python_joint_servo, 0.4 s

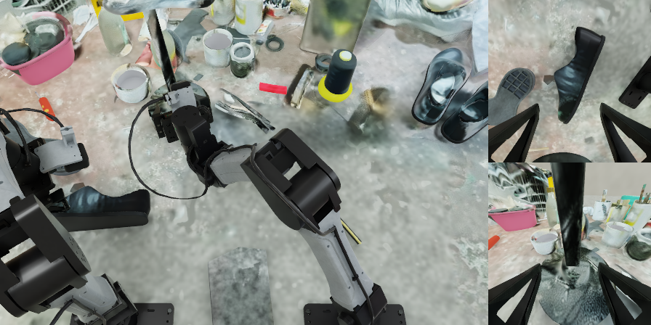R joints 45 130 75 39 21 5, 473 151 91, 89 38 -25, 39 -92 1, 84. L joints 36 87 77 -81 12 98, 222 351 157, 9 -18 -98, -88 -47 1, 89. Camera -118 -1 881, 48 -1 -88, 0 -100 1
right.servo_j([0.777, 2.277, 1.318, 0.689, 0.362, 0.089])
right.gripper.move(0.084)
left.servo_j([0.628, 1.521, 1.336, -1.419, 0.201, 1.712])
left.gripper.move(0.089)

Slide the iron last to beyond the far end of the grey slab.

right.servo_j([0.752, 2.366, 1.480, 0.644, 0.340, 0.081])
right.gripper.move(0.085)
left.gripper.move(0.090)
